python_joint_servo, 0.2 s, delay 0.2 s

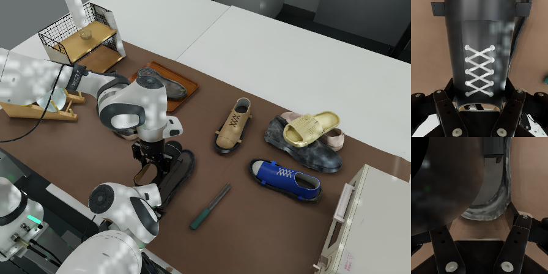R joints -21 -21 88 -152 -1 161 67, 247 -12 21, 39 4 -92, 8 -100 0, 66. L joints -34 1 -17 -125 -10 119 -47, 327 28 112, -22 -4 -98, 11 -99 1, 70. Camera -6 -375 965, 51 31 -80, 52 -85 1
right.servo_j([-0.359, -0.363, 1.528, -2.658, -0.025, 2.806, 1.172])
right.gripper.move(0.066)
left.servo_j([-0.587, 0.020, -0.290, -2.174, -0.182, 2.082, -0.819])
left.gripper.move(0.070)

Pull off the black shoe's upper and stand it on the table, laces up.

right.servo_j([-0.333, -0.353, 1.503, -2.658, -0.024, 2.791, 1.160])
right.gripper.move(0.028)
left.servo_j([-0.558, -0.088, -0.259, -2.260, -0.182, 2.047, -0.736])
left.gripper.move(0.031)
